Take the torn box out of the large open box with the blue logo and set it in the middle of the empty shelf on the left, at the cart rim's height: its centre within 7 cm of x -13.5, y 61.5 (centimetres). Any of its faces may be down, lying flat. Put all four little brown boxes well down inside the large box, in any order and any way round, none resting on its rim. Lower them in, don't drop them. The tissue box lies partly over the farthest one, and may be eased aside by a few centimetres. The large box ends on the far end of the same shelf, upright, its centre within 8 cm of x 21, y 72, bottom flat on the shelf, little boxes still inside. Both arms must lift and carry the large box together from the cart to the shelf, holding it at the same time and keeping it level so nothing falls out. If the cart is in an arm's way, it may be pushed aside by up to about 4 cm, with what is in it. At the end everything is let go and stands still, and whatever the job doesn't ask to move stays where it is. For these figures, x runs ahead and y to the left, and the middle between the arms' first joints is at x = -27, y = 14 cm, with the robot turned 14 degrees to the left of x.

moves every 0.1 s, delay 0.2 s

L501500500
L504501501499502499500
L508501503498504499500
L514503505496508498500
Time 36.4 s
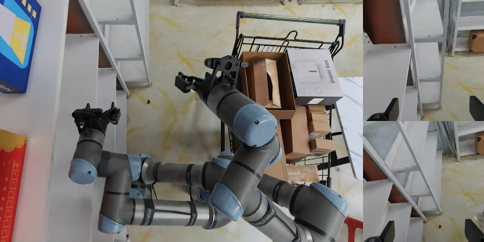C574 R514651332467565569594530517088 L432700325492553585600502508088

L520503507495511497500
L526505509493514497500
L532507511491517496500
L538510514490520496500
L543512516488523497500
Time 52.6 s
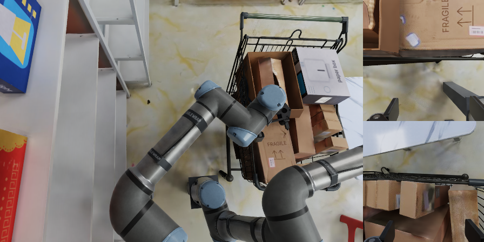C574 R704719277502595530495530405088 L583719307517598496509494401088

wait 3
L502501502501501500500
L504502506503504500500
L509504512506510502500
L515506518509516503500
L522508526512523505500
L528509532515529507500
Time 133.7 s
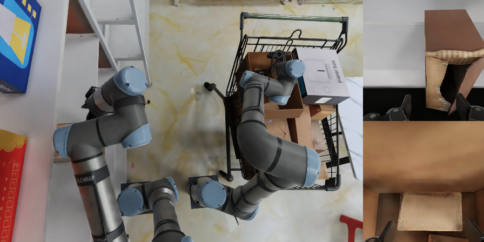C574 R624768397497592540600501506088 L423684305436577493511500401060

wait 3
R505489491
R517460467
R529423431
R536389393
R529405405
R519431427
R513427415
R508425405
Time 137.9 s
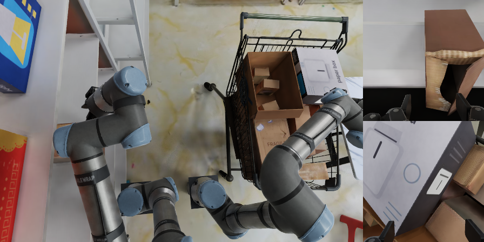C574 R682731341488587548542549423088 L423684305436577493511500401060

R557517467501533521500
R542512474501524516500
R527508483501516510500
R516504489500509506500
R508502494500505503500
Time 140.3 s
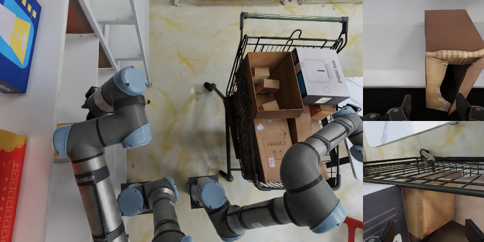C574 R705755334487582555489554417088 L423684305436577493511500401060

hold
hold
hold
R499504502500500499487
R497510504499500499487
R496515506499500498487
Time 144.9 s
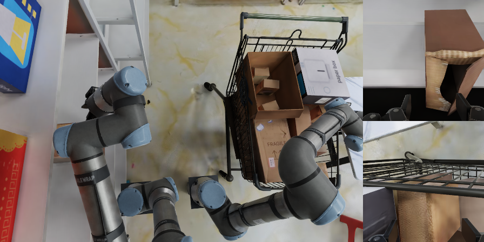C574 R703762338489590542491541409082 L423684305436577493511500401060

R501500504497499500500
R501499505496500500500
R500499504497500500500
R500499504497500500500
R500500504497500500500
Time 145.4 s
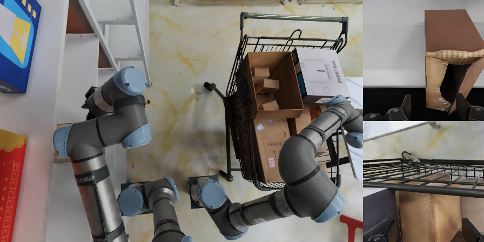C574 R703762339489591539492538408082 L423684305436577493511500401060

R500500504497500500500
R501500504497499500500
R501500504
R501500503
R500500502
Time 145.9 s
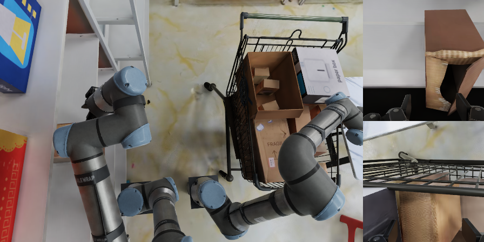C574 R703762340489593536492535407082 L423684305436577493511500401060

hold
hold
hold
hold
hold
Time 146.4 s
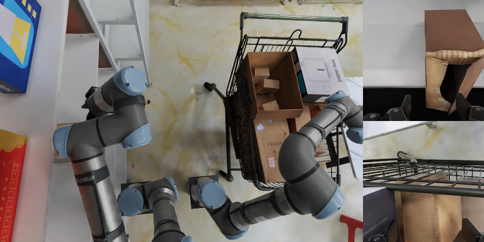C574 R703762341488593535493534406082 L423684305436577493511500401060

R500501500499499501500
R500502500498496501500
R500504500497495502500
R500506500497494502500
R499508501498495501500
R499510502498496501500
R498511503
R498512504
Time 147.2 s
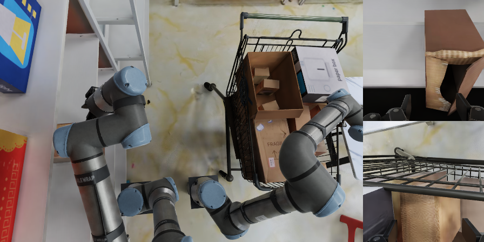C574 R703764341485594532496532405082 L423684305436577493511500401060

R498512504
R498513504
R498511503
R499508502
R500501497498500500500
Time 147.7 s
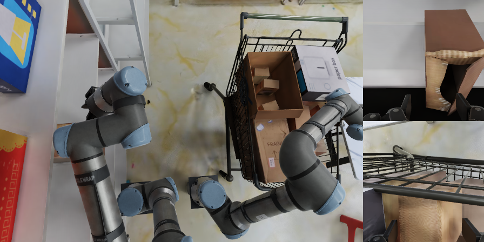C574 R702767342484594531498531405082 L423684305436577493511500401060

R501496491496500500500
R501492487494500500493
R502489485492499499493
R502488484491499499488
R502486484491499499488
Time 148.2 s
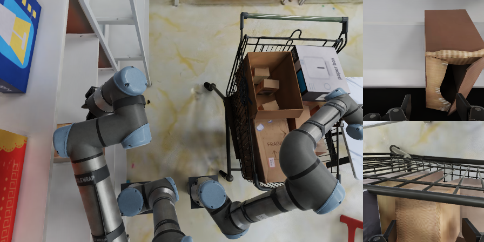C574 R702768341484595528498528404082 L423684305436577493511500401060

R502488486492499499487
R502490489494499500490
R501492491495499500493
R501493493497499500495
R501496494497500500500
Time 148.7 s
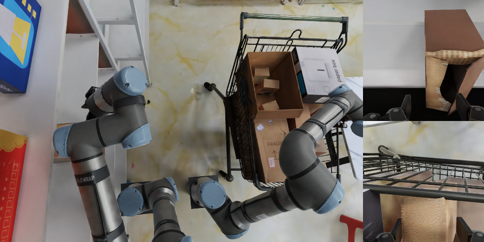C574 R703765337484597520500520402069 L423684305436577493511500401060

R501497495
R501498496498500500500
R500499498497500500487
R500499500497500499487
R500500501496499499487
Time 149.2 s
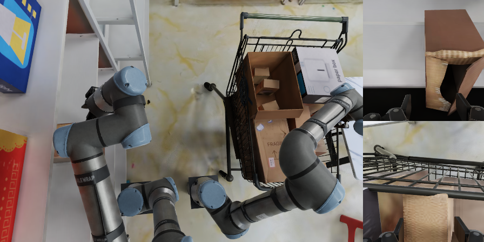C574 R703763335484597517500517401065 L423684305436577493511500401060

R500500502496499499490
R500501502496499500495
R500501503496500500500
R500501503496500500500
R500501503496500500500
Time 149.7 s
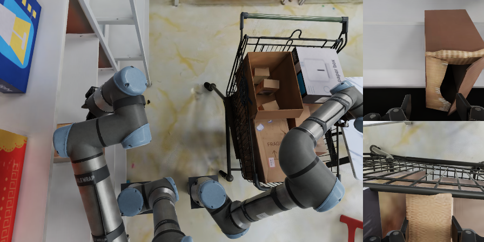C574 R703763336484598513501514401053 L423684305436577493511500401060

R500501503497500500477
R500500502498500500477
R500500501499500500477
hold
R500500500499500500479
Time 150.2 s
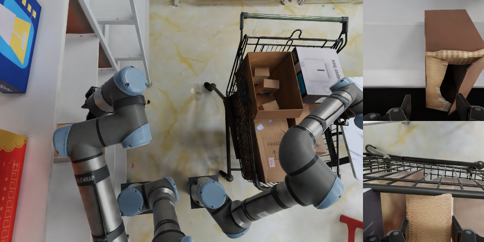C574 R703763336484598510501510401053 L423684305436577493511500401060

R500500500500500500479
R500500500500500500479
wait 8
R501487499499500499490
R500454497497501497490
R497410491495502493490
R490365484493503490490
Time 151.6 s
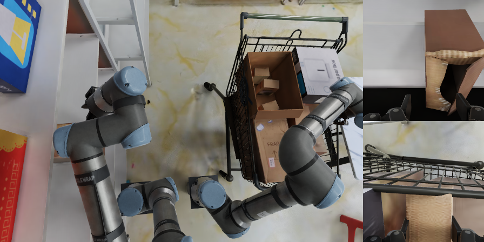C574 R703763336484598509501509400052 L423684305436577493511500401060

R489382485494502491490
R481367477494503489490
R484402481495502492490
R479399477495502492490
R480414478496502493490
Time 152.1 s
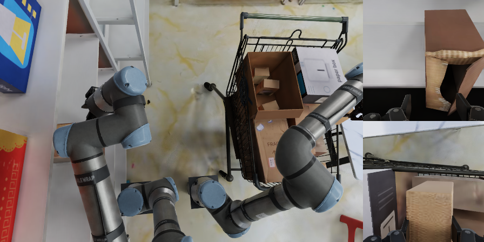C574 R701732332493600503500503400052 L423684305436577493511500401060

R484436483497501495490
R489457488498501496490
R493476494
R496487497
R498493499
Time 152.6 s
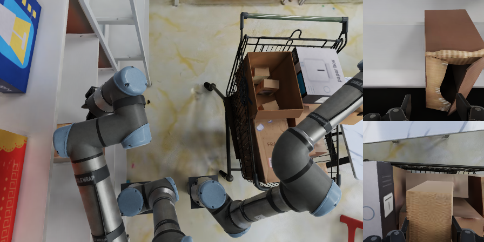C574 R696709327499600500498500400052 L423684305436577493511500401060

R499495500
R499497500
R499498500
hold
hold
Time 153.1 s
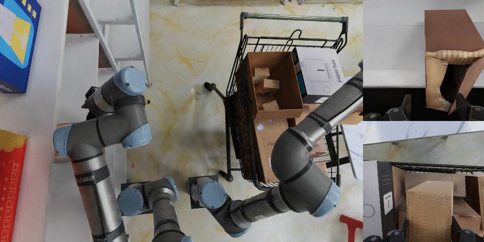C574 R695707326500600499498499400052 L423684305436577493511500401060

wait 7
R493500508
R470499527
R436499552500502500490
R396500575500503500490
R407500564
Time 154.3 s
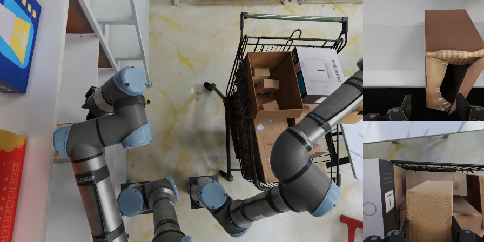C574 R693707329500600499498499400052 L423684305436577493511500401060

R380503570500503500490
R409502550
R383505553500503500490
R365509549500504500490
R388508537500503500490
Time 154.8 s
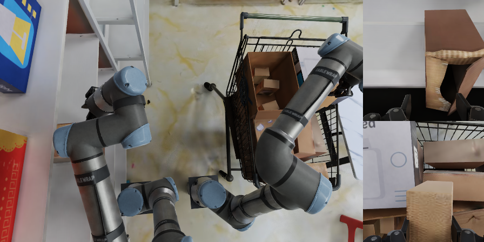C574 R663707348500600499495499400052 L423684305436577493511500401060

R381511531500503500490
R390512521500503500490
R407511514
R434508508
R459505504
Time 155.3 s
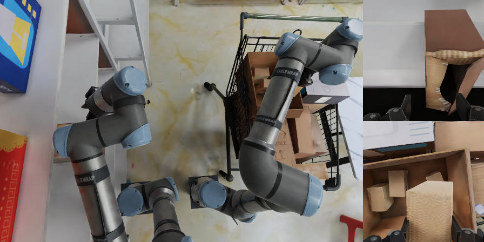C574 R628710360500600499492499400052 L423684305436577493511500401060

R478503502
R489501501
R495500500
R498500500
hold
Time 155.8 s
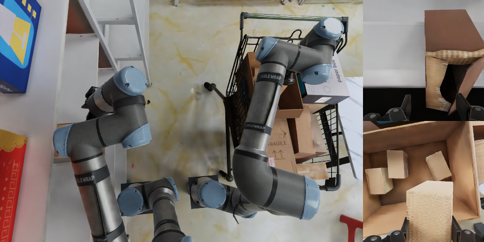C574 R615712361500600499491499400052 L423684305436577493511500401060

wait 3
R501503501
R502512505501500500490
R503526511503500500490
R504543516504500500490
R505560521506500500490
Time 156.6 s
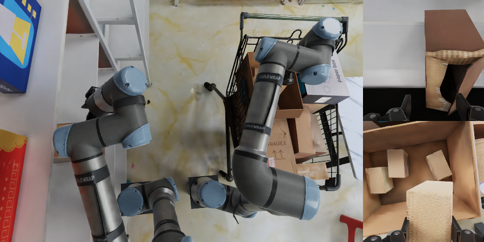C574 R615712362500600499491499400052 L423684305436577493511500401060

R506575522508500500490
R505587520509500499490
R504594516510500499490
R502598510510500499490
R500597504510500499490
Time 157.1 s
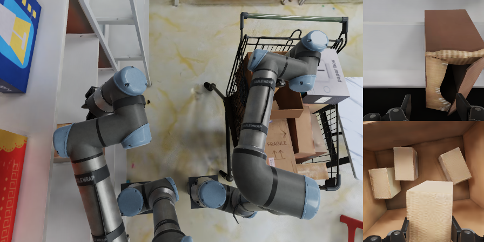C574 R616730368500600507491507401052 L423684305436577493511500401060

R498592497510500499490
R497584491510500499490
R496573488509500499490
R496559487507500499490
R497543488505500500490
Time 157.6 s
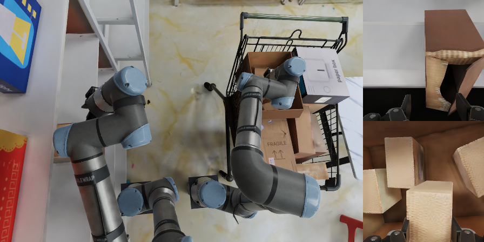C574 R616758369501598517491517402051 L423684305436577493511500401060

R498528491503500500490
R499517494
R500510497
R500506498
R501504499
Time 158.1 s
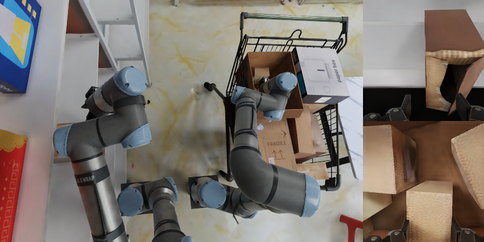C574 R615770366502597523491523403051 L423684305436577493511500401060

R501502499
hold
hold
hold
hold
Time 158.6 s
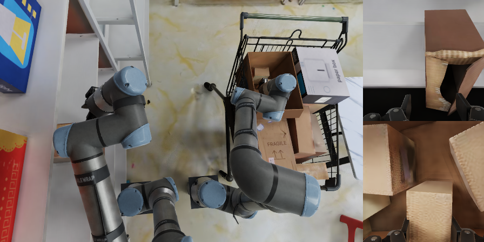C574 R615771366502597523491523403051 L423684305436577493511500401060

R499502500
R499504501
R499507501
R499508501
R499507500
R499505500
R499503500
R499502501500500500514
R499501500500500500512
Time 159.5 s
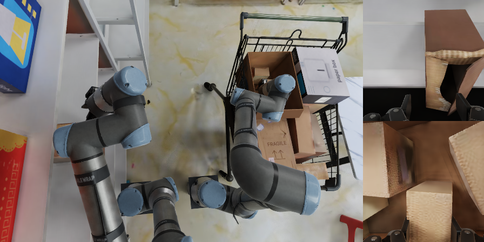C574 R615773366502597523491523403051 L423684305436577493511500401060

R499501500500500500512
R499501500500500500512
R500501500500500500511
hold
hold
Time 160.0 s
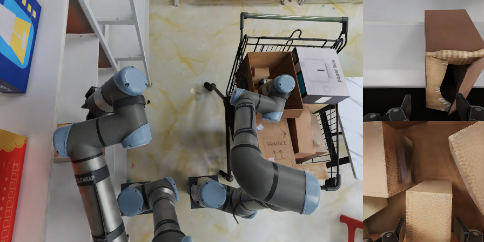C574 R615773366502597523491523403064 L423684305436577493511500401060

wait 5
R500494500
R500488500
R500482500
R500483500
R500487500
R500492500
R500495500
